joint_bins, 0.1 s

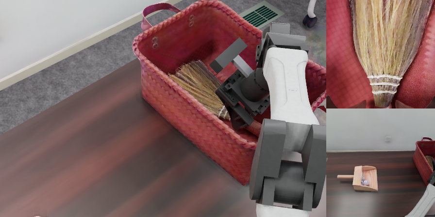R joints -21 151 143 -69 -24 -56, 509 -154 24, 33 31 -89, 63 -78 -4, 52. Camera -21 142 777, 62 -13 -78, -21 -98 0

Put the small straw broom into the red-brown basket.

128 122 119 129 125 130 182
